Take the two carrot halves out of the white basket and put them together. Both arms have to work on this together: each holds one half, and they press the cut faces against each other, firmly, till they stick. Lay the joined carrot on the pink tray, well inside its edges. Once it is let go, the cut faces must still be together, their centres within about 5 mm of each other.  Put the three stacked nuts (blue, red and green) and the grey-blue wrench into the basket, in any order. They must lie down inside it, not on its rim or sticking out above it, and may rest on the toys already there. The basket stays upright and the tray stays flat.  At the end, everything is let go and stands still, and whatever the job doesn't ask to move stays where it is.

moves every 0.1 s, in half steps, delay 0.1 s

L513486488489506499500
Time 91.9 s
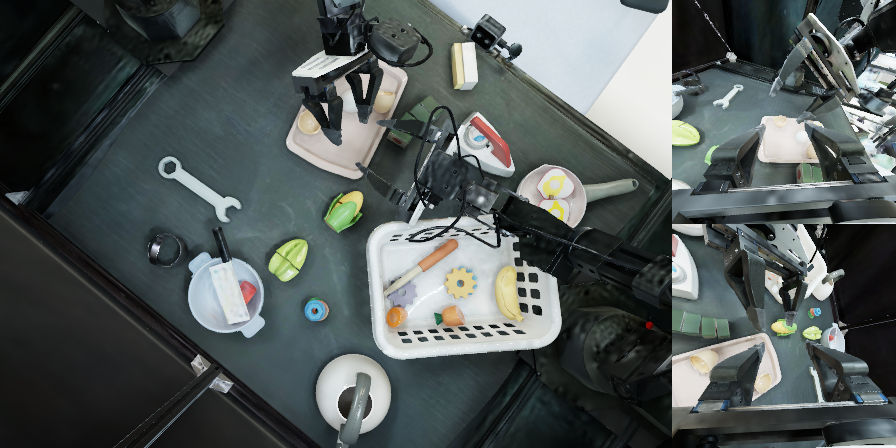C585 R506655295521565426438450439060 L510656288416523549545477586060

L526472477480510498500
L547442450461522502500
L564424430446530502500
L577426403430538503500
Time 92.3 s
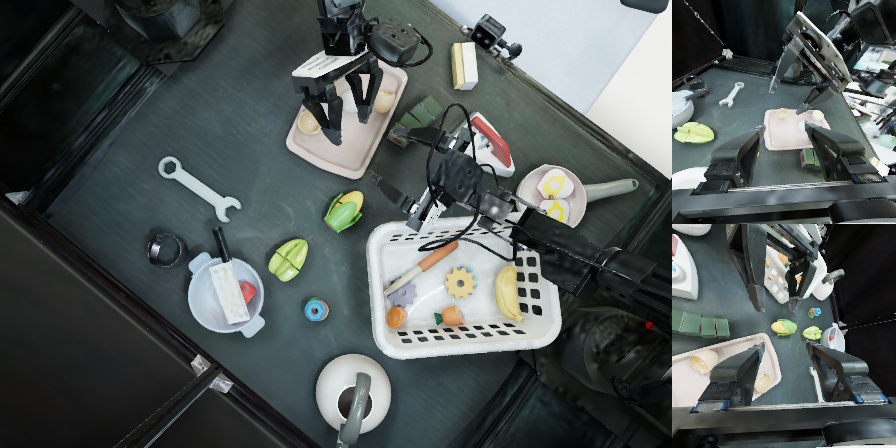C585 R505655295520565426438450439060 L515651283421534552552491585060

L584434386421542503500
L584456372413546497500
L579476363408544493500
L568494360409544478500
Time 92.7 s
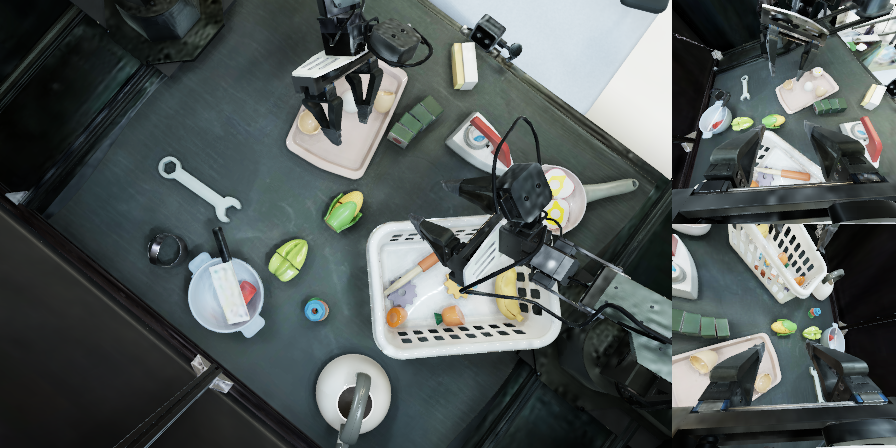C585 R505655295520565426438450439060 L529641264436560548573529562060

L562504360408542467500
L551516365418536450500
L543524374427532439500
L528524401446522439500
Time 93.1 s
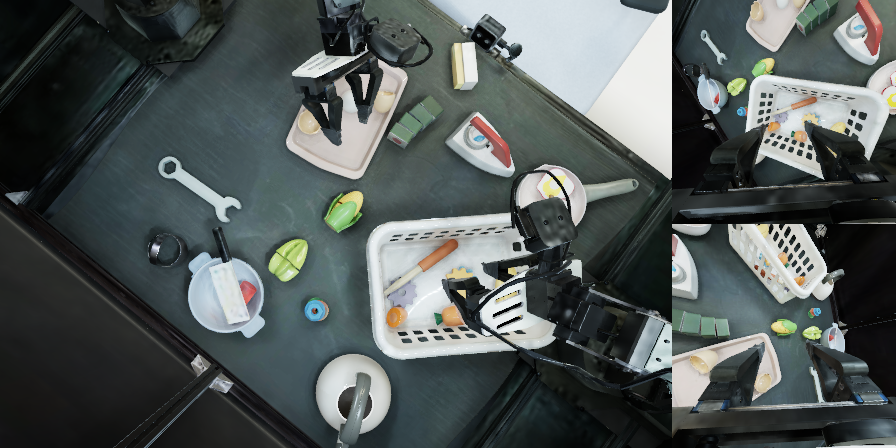C585 R505655295520565426438450439060 L539644242463591520592532522060

L520522423462516445500
L510514451477510459500
L506510467484506469500
L500502485493504483500
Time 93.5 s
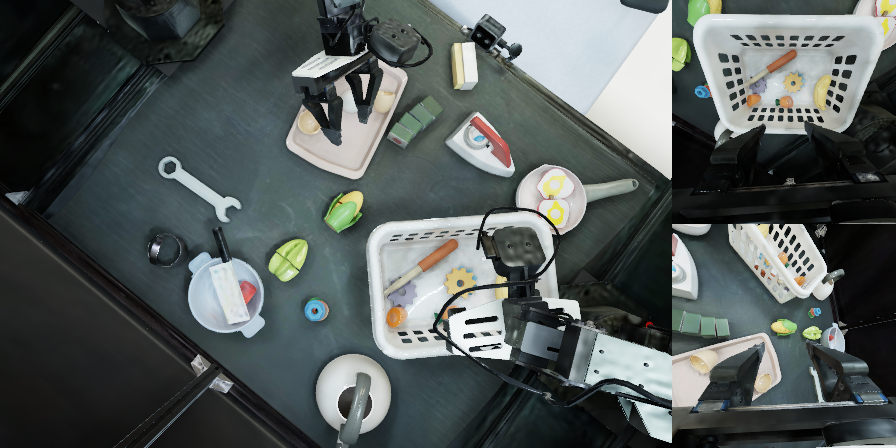C585 R505655295520565426438450439060 L543649230495600500599505509060

L495498497498504494500
L492494500
L492492502
L492492502
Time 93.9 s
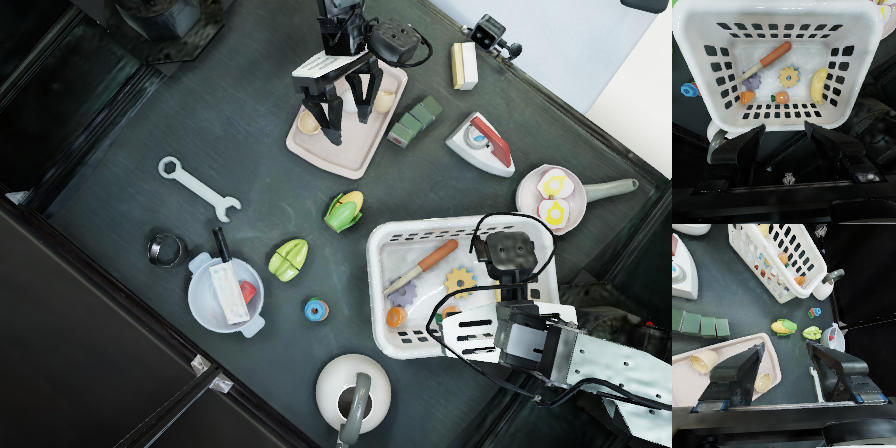C585 R505655295520565426438450439060 L543650228500600497600500507060

L495494504
L497496503
L497498503
hold
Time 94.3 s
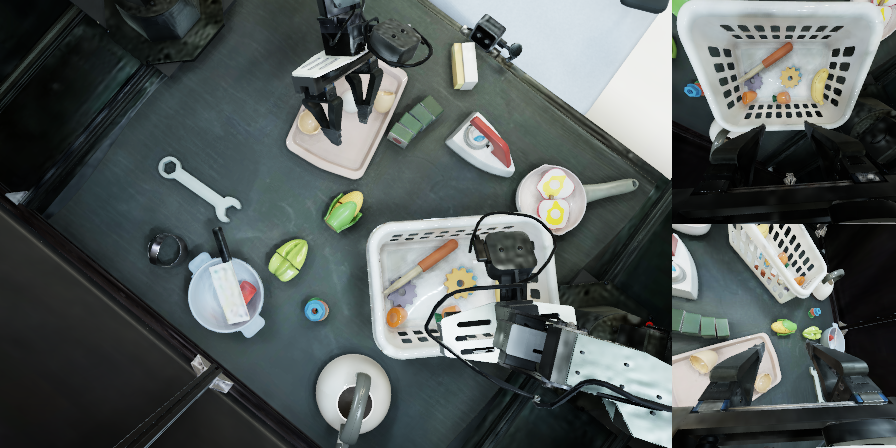C585 R505655295520565426438450439060 L543649229499600498600501507060

hold
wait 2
L498522501494498495500
L496540501491496492500
L492574502485492486500
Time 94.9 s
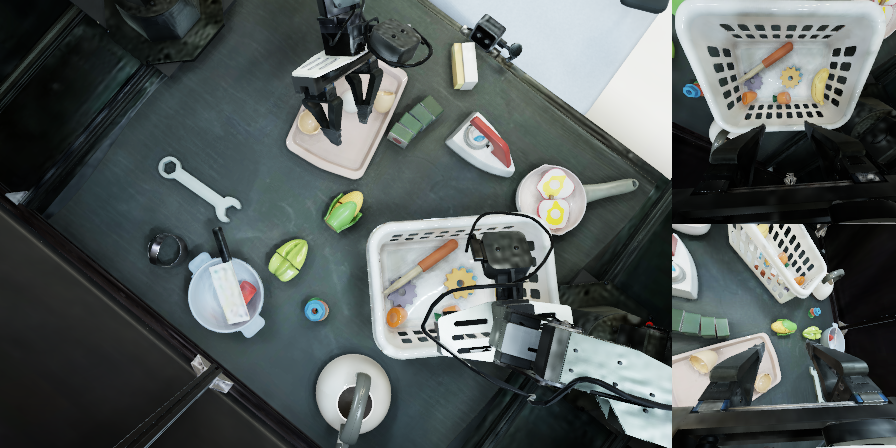C585 R505655295520565426438450439060 L542651228501600497600500508060

L495600504480490481500
L497602505480492481500
L501592504480494483500
L502566501486496488500
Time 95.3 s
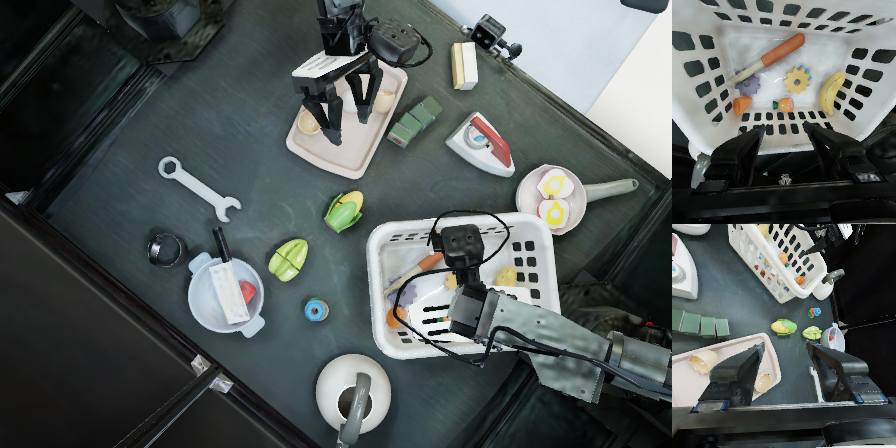C585 R505655295520565426438450439060 L539666229511599487599491514060

L504546501491498490500
L506524500494500495500
L507510502
L507504502
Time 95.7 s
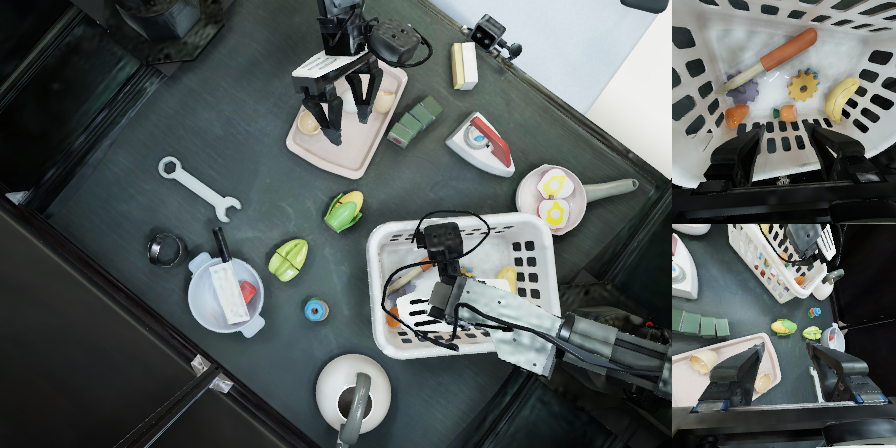C585 R505655295520565426438450439060 L539673229516597483598487516060

L507502502
L506502500
L506502500
L506502500
L504500501
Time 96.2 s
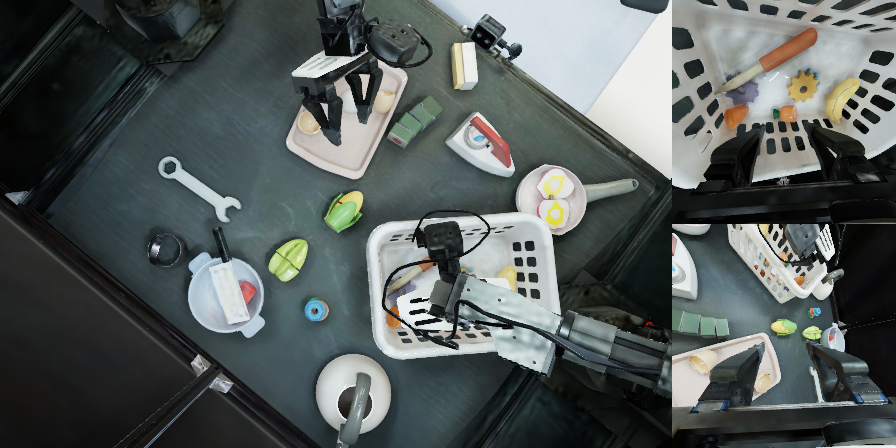C585 R505655295520565426438450439060 L539674229516597482598487516060

hold
hold
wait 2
L503514497
L506530492
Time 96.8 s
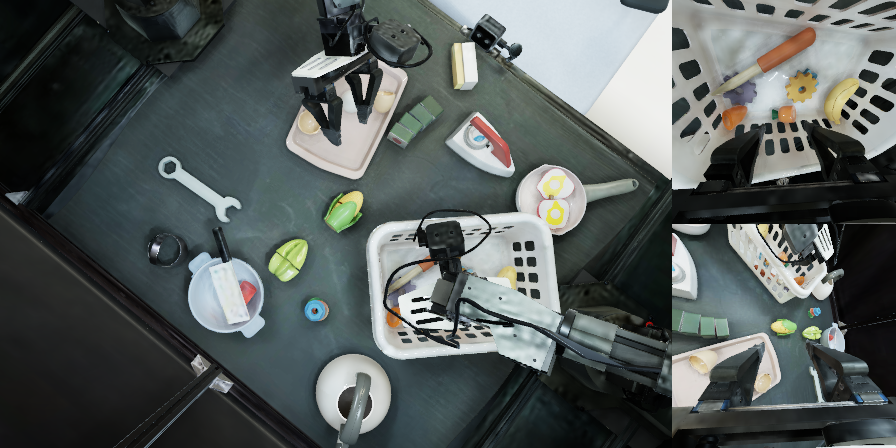C585 R505655294520565426438450439060 L540674229516597481598486516060

L505526494
L506528494
L506528492
L506528492
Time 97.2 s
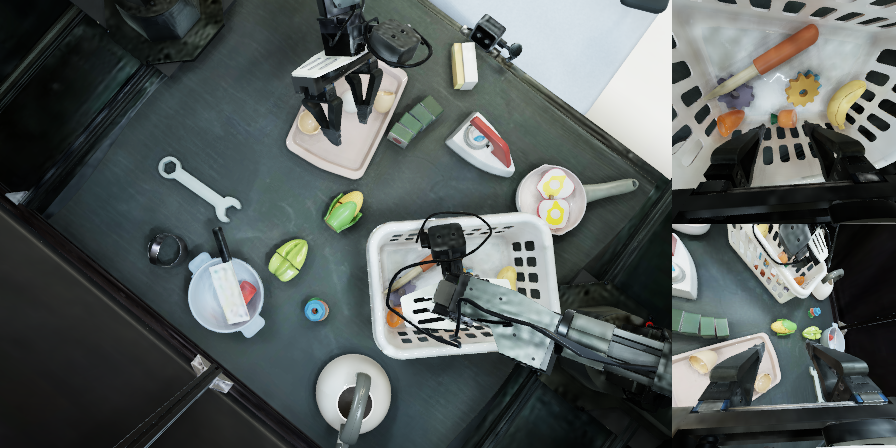C585 R505655294520565426438450439060 L540678229515597482598488515060

L505526490
L503520491
L504520493
L504520493
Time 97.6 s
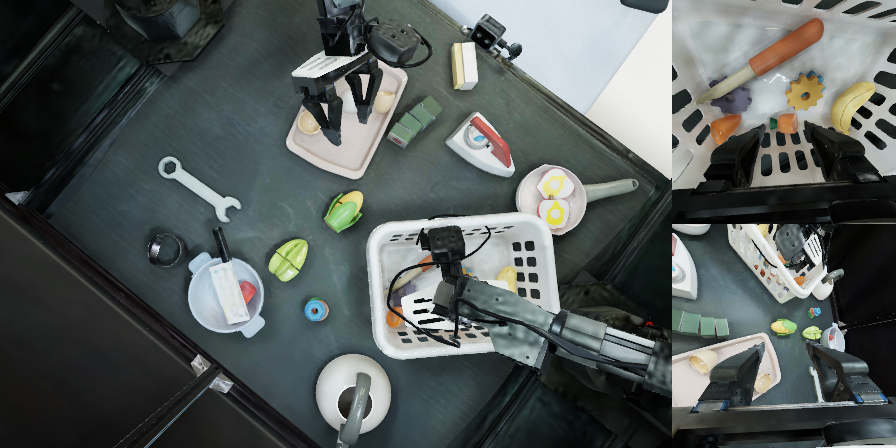C585 R505655294520565426438450439060 L541681228515597482598488515060

L504522493
L504518493
L504514493
L502508493
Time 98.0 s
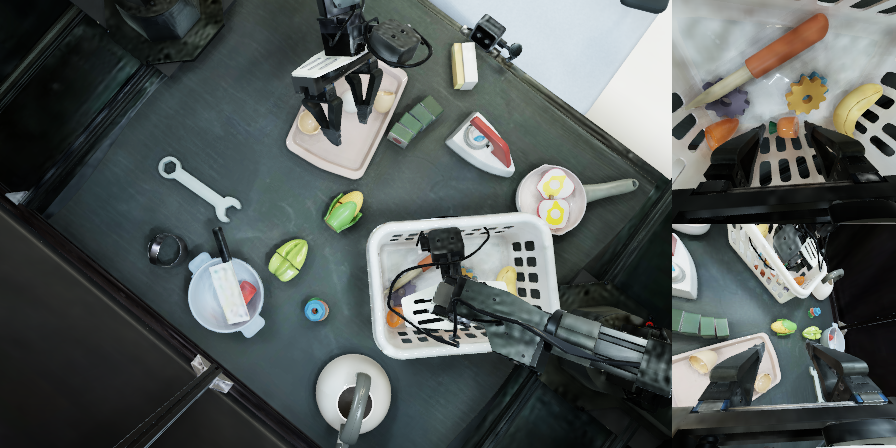C585 R505655294520565426438450439060 L542684228515597482598488515060

L503506495
L501506496
L501506496499496498460
L503504495499496498460
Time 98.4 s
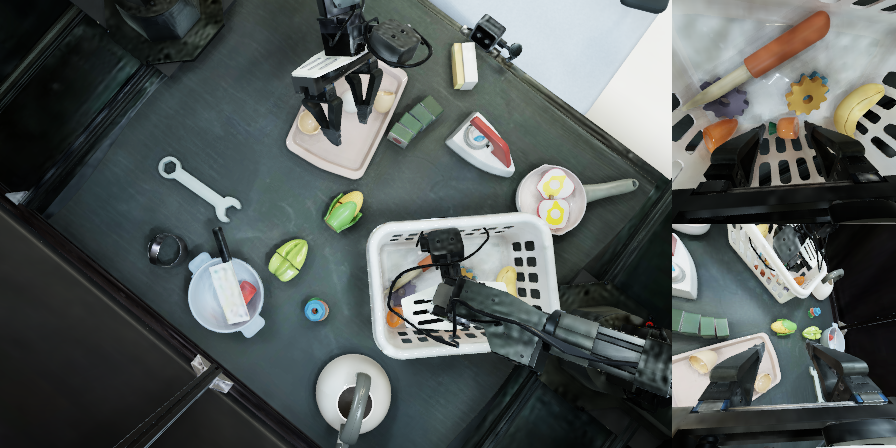C585 R505655294520565426438450439060 L542684227515597482598487515053

L501502498499498498460
L502502499499500498460
L499502498500500500460
L499502498500500500460
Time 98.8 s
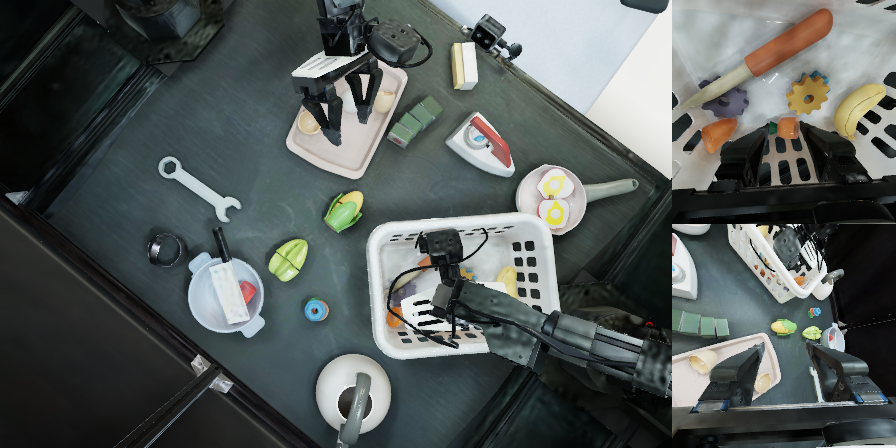C585 R505655294520565426438450439060 L542684227516597482598487516045

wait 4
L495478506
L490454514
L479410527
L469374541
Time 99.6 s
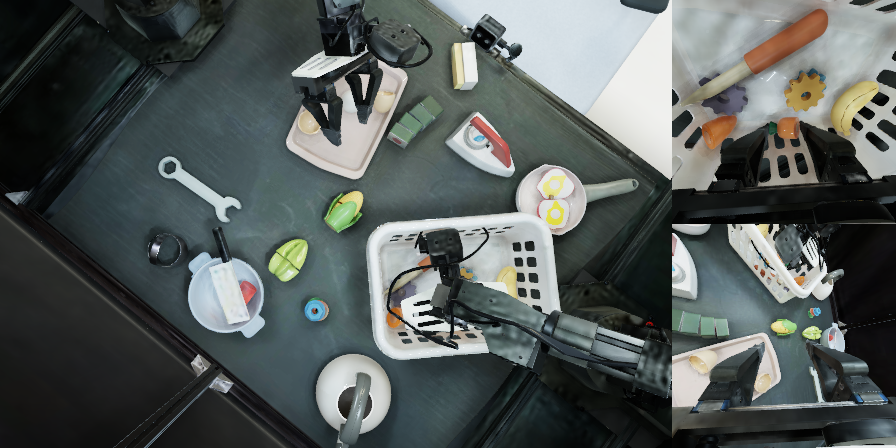C585 R505655294520565426438450439060 L542681227518596481597485517045

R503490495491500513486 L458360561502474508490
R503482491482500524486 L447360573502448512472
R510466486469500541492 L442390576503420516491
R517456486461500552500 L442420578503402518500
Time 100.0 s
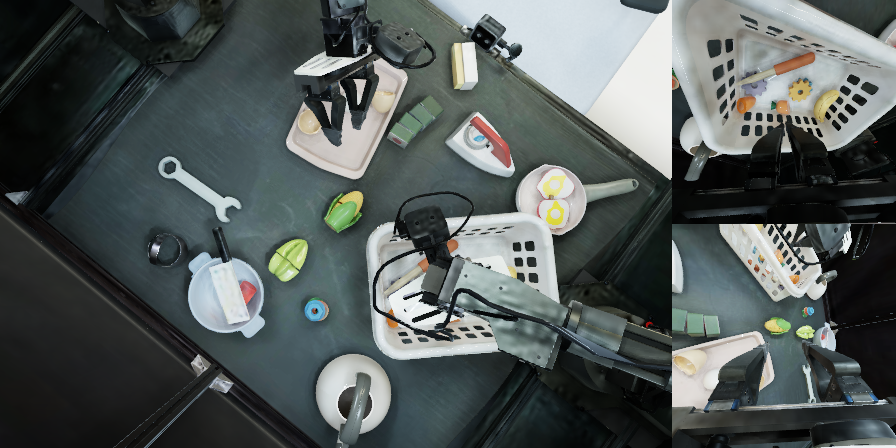C585 R504654293513561422443440444048 L534660235519597484591489540000

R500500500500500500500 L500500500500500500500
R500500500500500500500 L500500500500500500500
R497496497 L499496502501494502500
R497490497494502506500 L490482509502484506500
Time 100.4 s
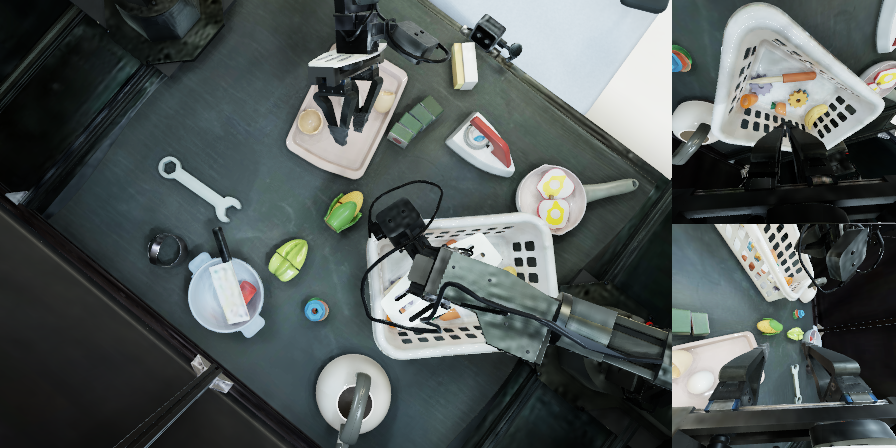C585 R505652292506557418451430448048 L532657237520597486581491558000

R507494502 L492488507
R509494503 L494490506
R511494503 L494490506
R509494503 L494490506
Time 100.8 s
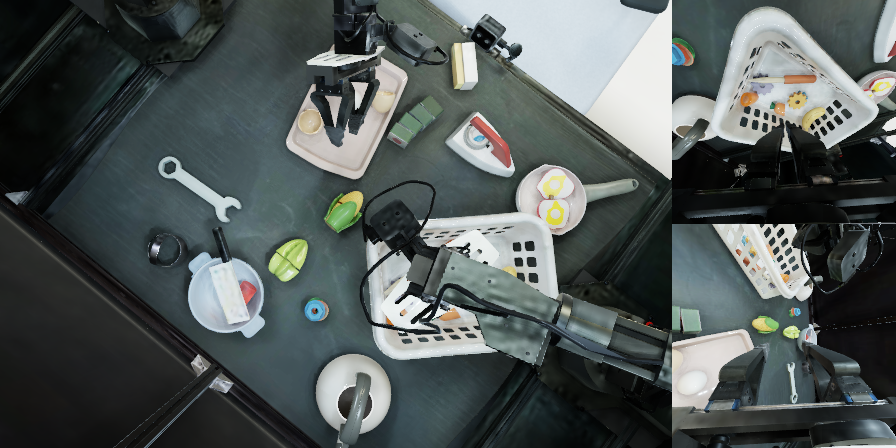C585 R504652291504556417452429449048 L532657238520597487579492561000

R509496503 L495492504
R504498501 L497494503
L499494502
L499496502
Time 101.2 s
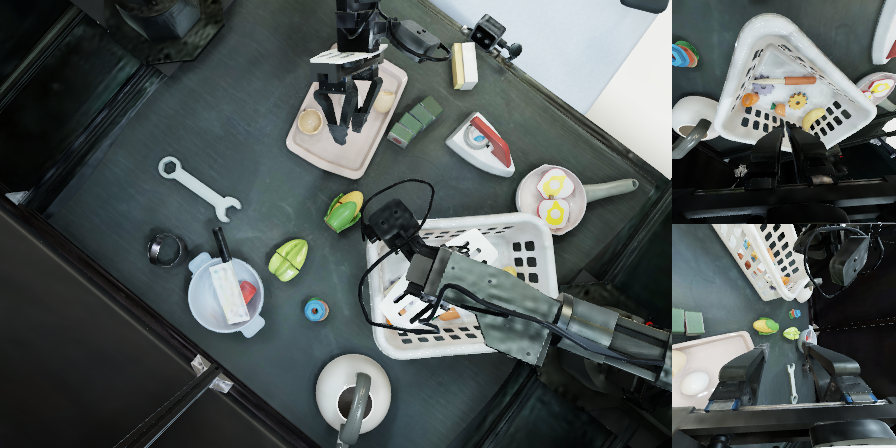C585 R505651292505555417452428449048 L531656238519597488579492561000

hold
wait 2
L506508492502518499540
L509518483504534501540
L519540467504552499540
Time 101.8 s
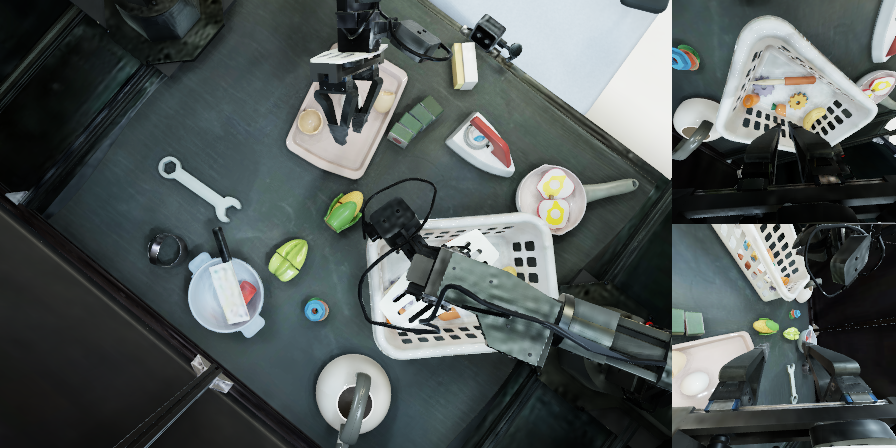C585 R505651292505555417452428449048 L531656238518598488582492557019

L526556456506562498530
L527572458504548499517
L524580463502526499508
L519568473499510498500
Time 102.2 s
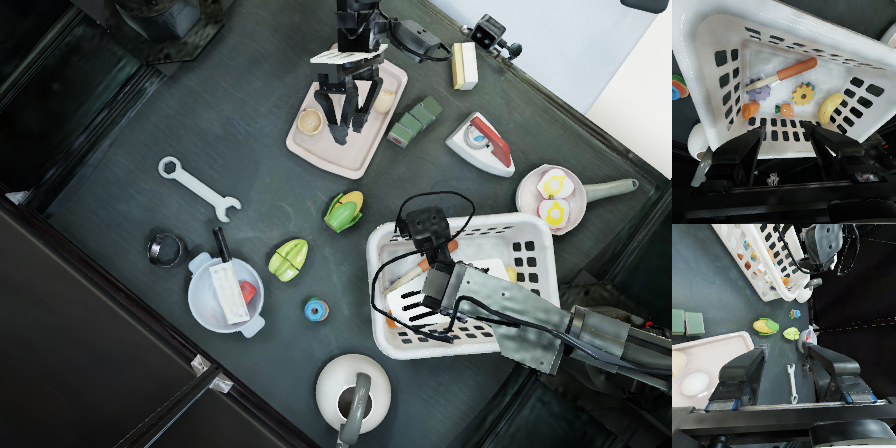C585 R505651292505555417452428449048 L534665234514598487595490528058

L515550481
L510534486
L510522491
L512516490498502494500
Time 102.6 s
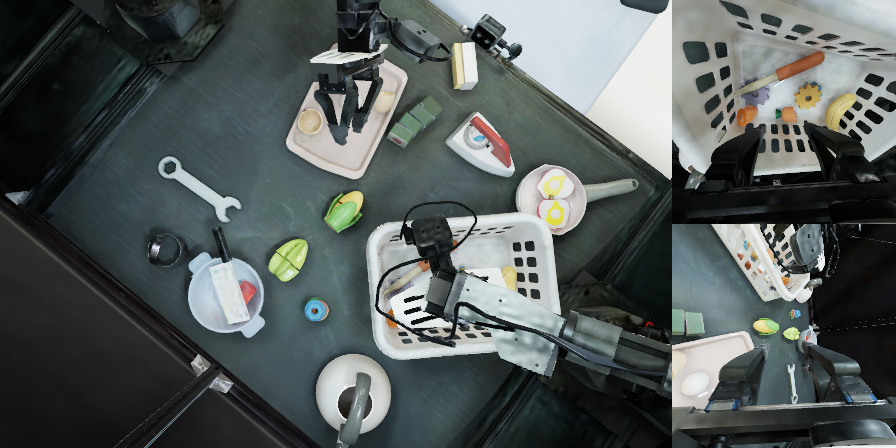C585 R505651292505555417452428449048 L535671232512598487596492526059

L510514491498502494500
L510514491
L510514491
L508512493
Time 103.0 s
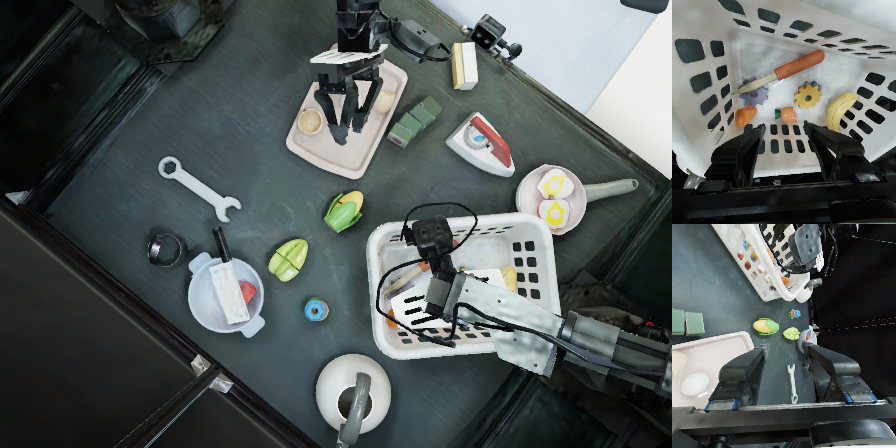C585 R505651292505555417452428449048 L536672232513598487596491526059

L503506497
L501504498
hold
hold
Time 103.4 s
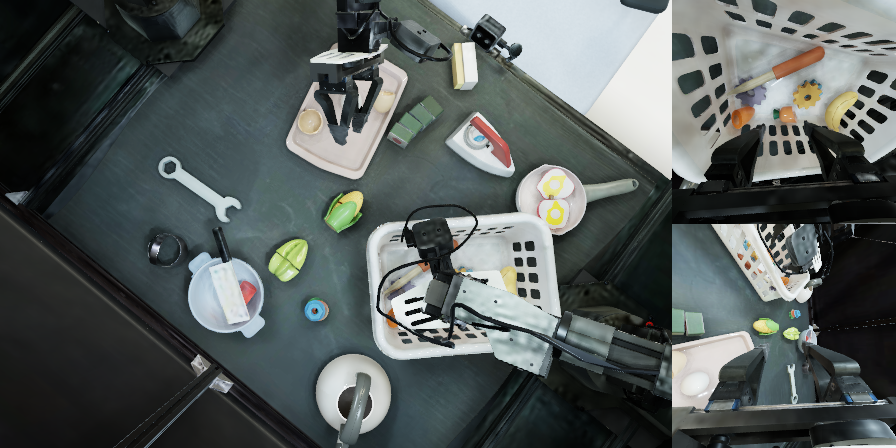C585 R505651292505555417452428449048 L536673231514598486596489525059

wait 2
L505518496
L506534492498502501500
L506530492
L506528492
L508528493500502500500
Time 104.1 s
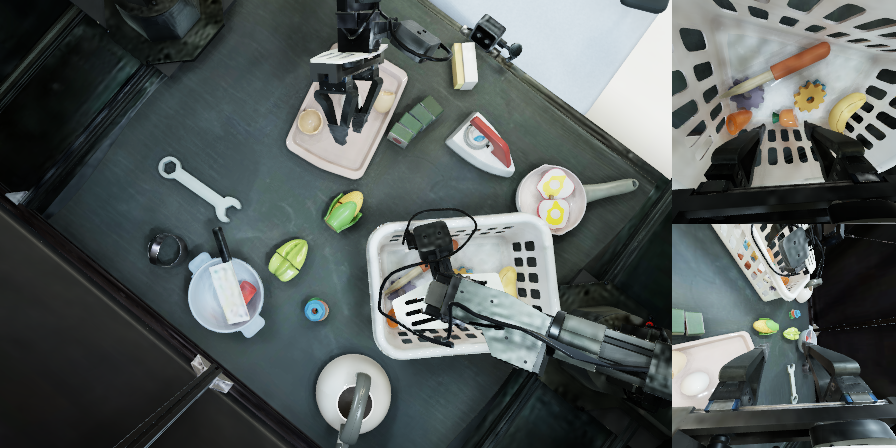C585 R505651292505555417452429449048 L537678230514598486596490525059

L506528492
L506522492
L505516494499502498500
L505514496
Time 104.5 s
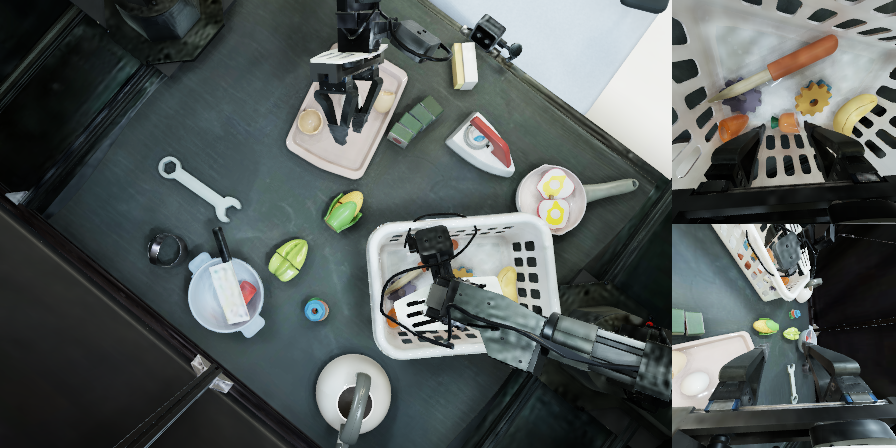C585 R505651292505555417452429449048 L538681229514598486597490524059

L505516496
L505516496
L503516497
L503512495
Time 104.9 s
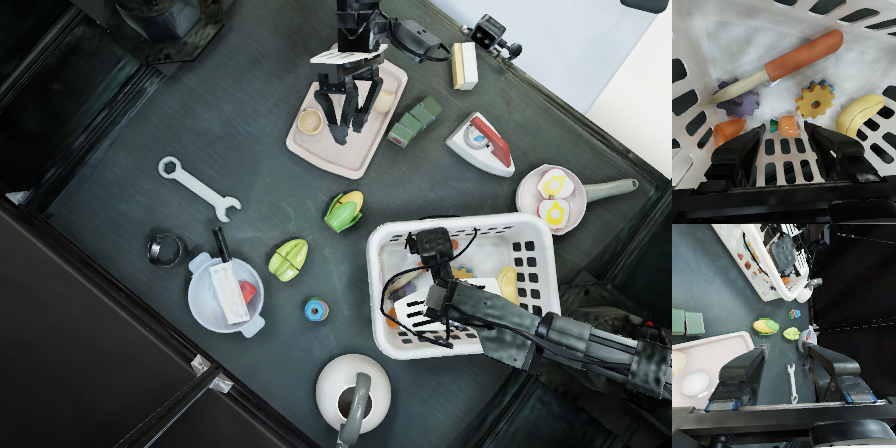C585 R505651292505555417452429449048 L539684228515598485597489523059

L503506497
hold
hold
hold
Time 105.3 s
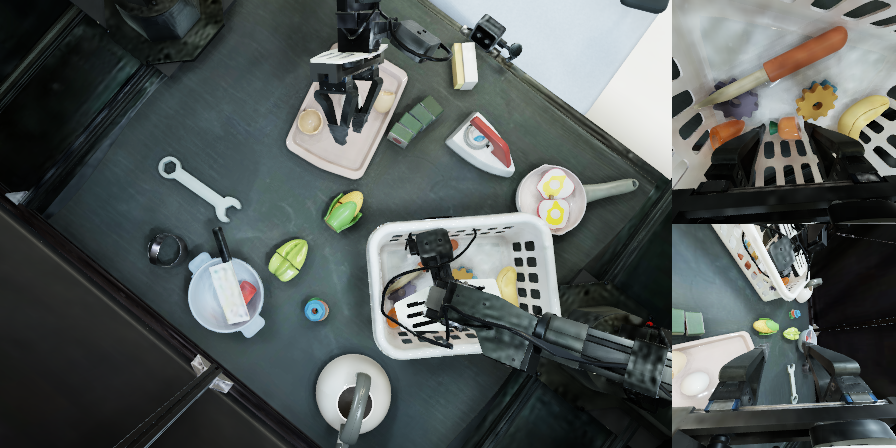C585 R505651292505555417452429449048 L539685228515598485597489523059

L502502499498500501460
L500500500498502501460
L501500502498500501460
L502500501500500500460
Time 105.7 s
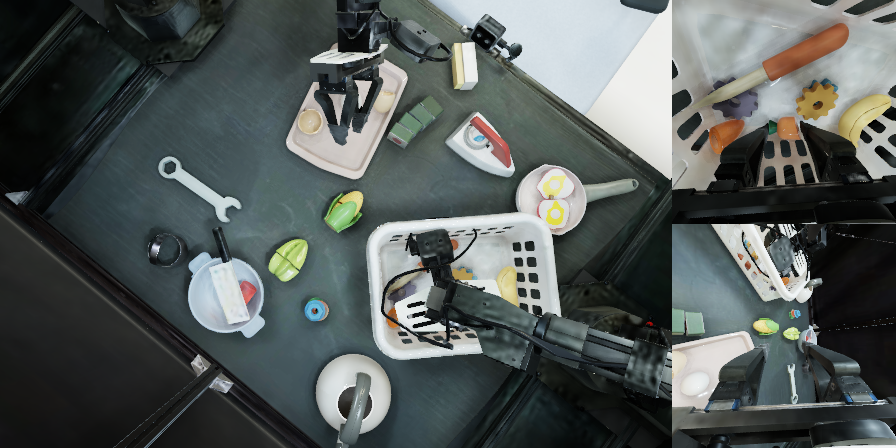C585 R505651292505555417452429449048 L539685228514598485597489522046

L501500502500500500460
L501500502500500500460
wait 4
L495476506
L491452511
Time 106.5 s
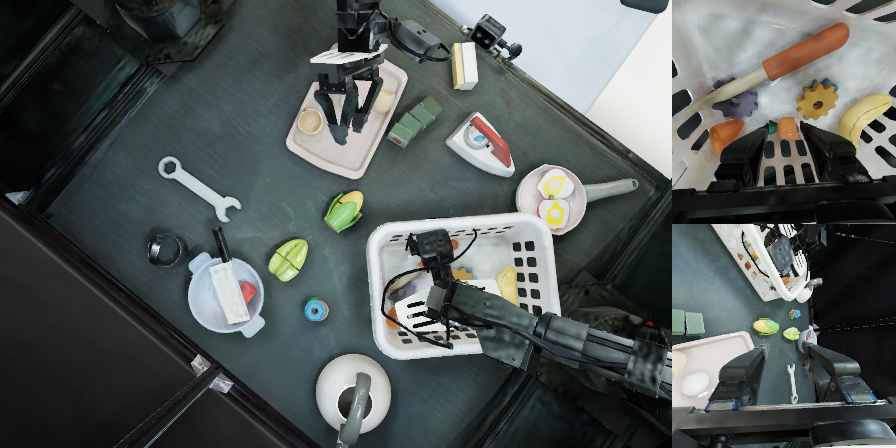C585 R505651292505555417452429449048 L540685228515598484597489522046

L481410520
L472380525
L463364536502482508490
L457362545502464508490
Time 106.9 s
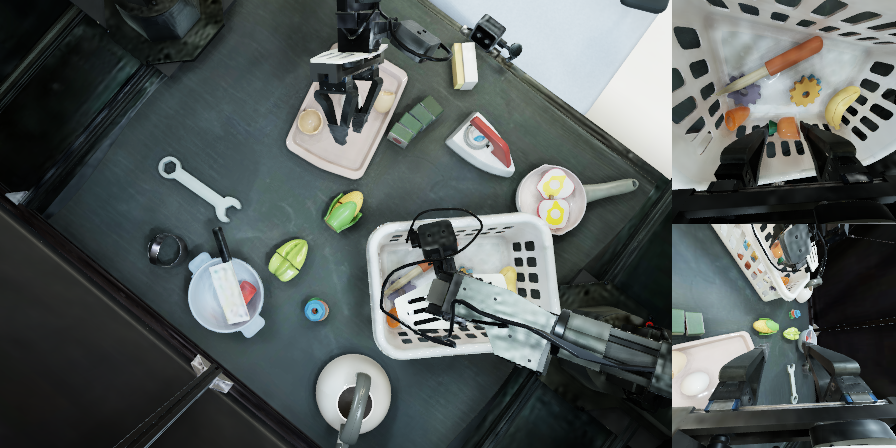C585 R505651292505555417452429449048 L538672231516597483596488524046

R505482494494500514500 L447386560504432511490
R507468489489502531500 L443408568502408514490
R511446482486510550500 L440438571504394513490
R515434481483516562500 L440454571504390511490
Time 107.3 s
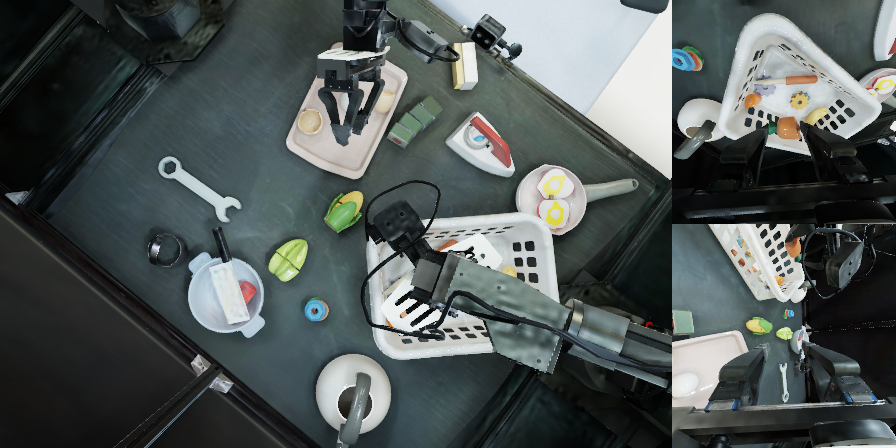C585 R505647290498552414460421453048 L530654238516598490576494565046

R513430479489524560500 L438460569504388507490
R513430481494528556500 L438462569506388505490
R510448486498526540500 L438462569506388500490
R505462490499520525500 L437462567508388498490
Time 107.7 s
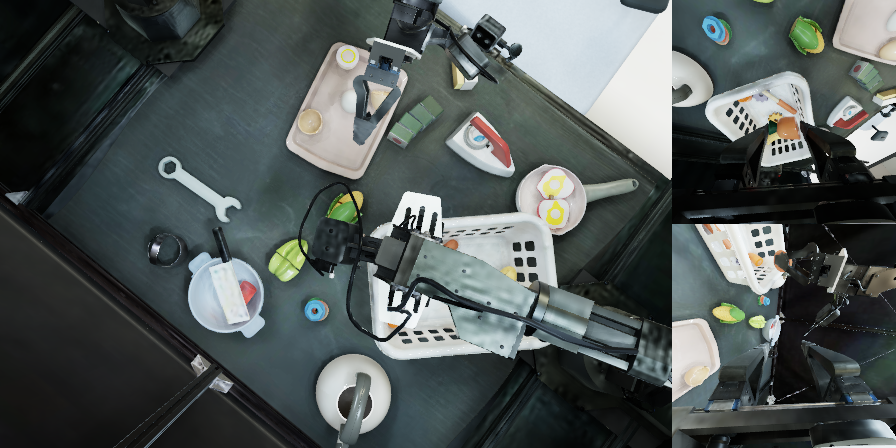C585 R508636286470541414486409462048 L522649248516599502513496599046

R503480495502512512500 L438460569508388493490
R499492496501506504500 L438460569508386491490
R496496495 L439460567509390487490
R496498495 L440458564508394485490
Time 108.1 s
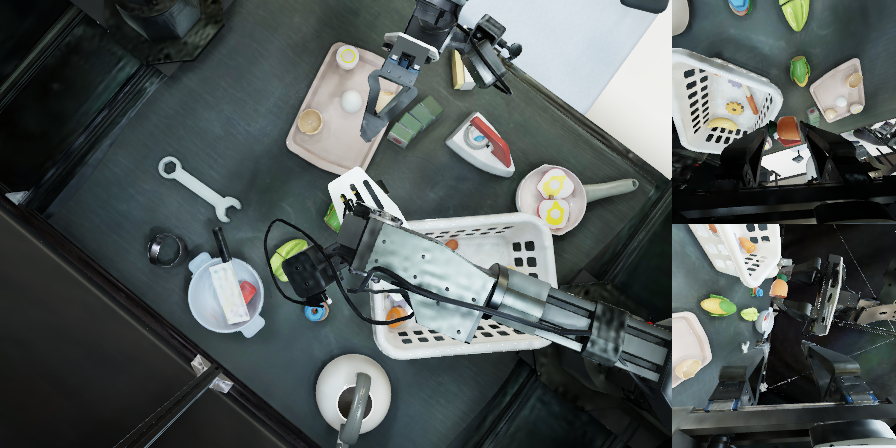C585 R509633286462539416490408462048 L514644259516598515443496582046

R496500495 L447462554508410485490
R498500494 L454464548509426487490
R496498495 L467470535506450494490
L475474522505466496490
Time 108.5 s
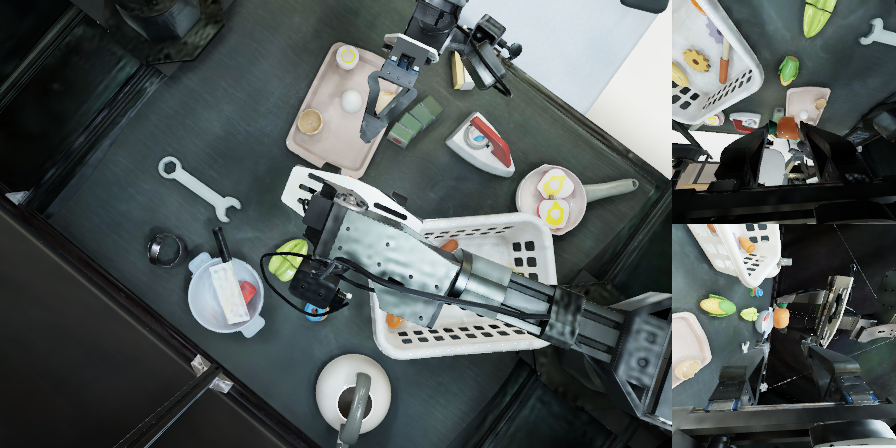C585 R509633286462539416490408462048 L508641269515595526408503540046

L487480512504484501490
L491482505503494503490
L492482502
L494482502
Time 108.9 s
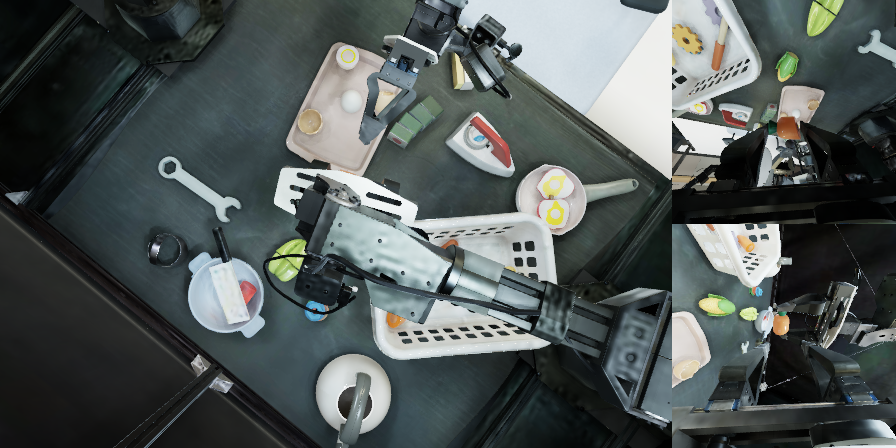C585 R508632285461539416490408462048 L507640271514595528405505530046

L494484502
L495484504
L496486499
L498490499
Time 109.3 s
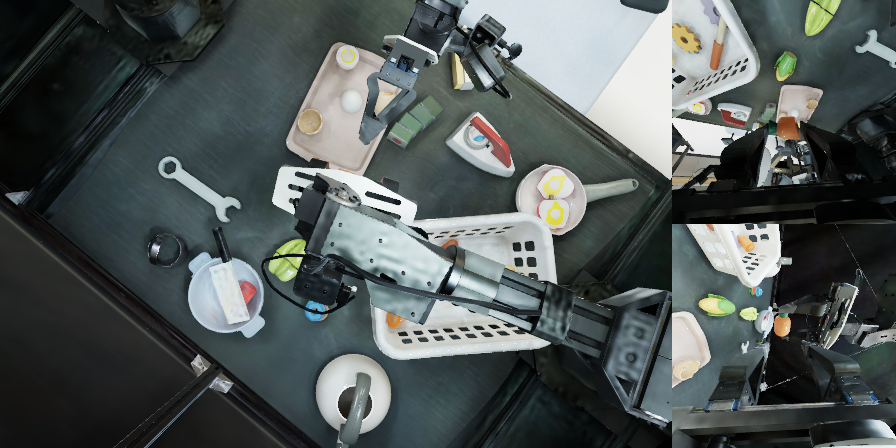C585 R508632285461539416490408462048 L506639271513595529405504530046

L500492500
L499494498
L500494500
L500494500
hold
L500496500
L500496500
L502496499
L502496499
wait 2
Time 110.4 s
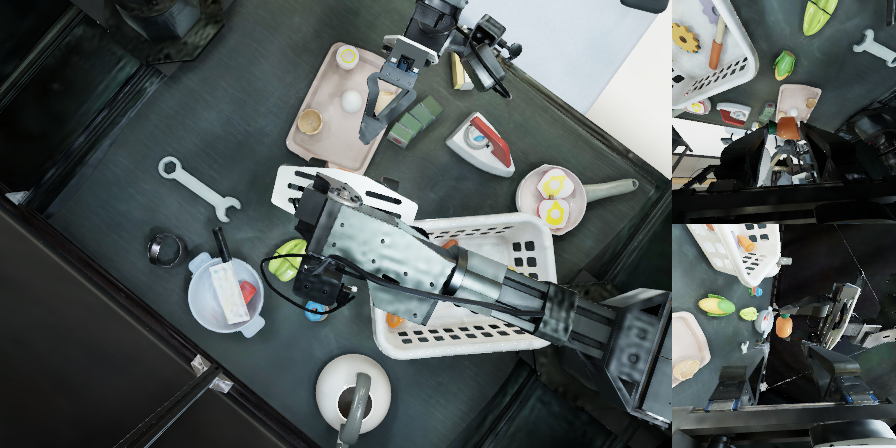C585 R508632285461539416490408462048 L506638271512595529405503530046

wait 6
R497508482501502498500
R493514462503504495500
R487522445505506494500
R484530440505508494500
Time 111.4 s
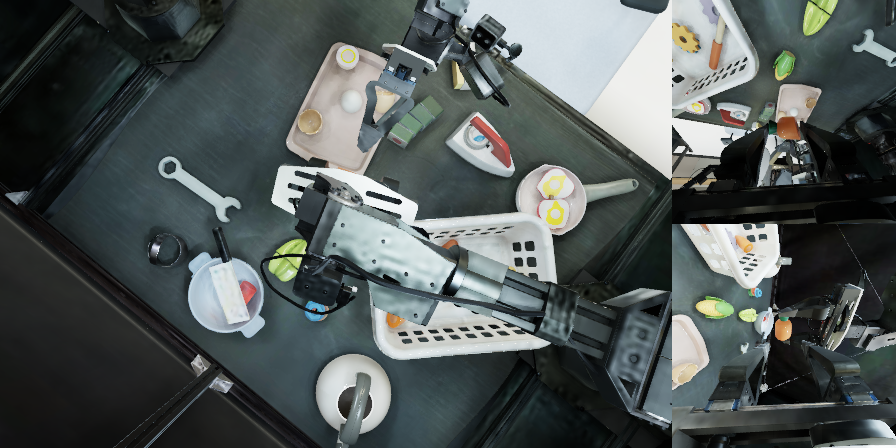C585 R507633282461540417488408462048 L506638271512595529405503530046

R484532446503506497500
R483530453
R489524466
R487522472
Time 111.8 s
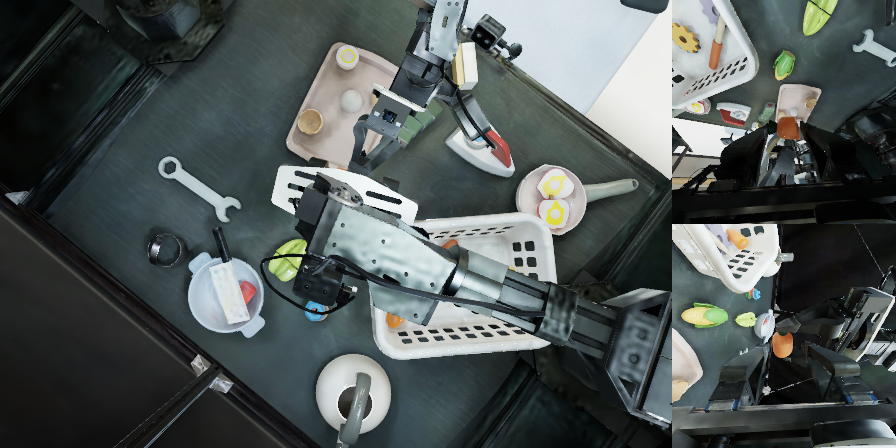C585 R504636273459542419485409461048 L506638271512595529405503530046

R491520484
R494516494
R498516499
R498514501
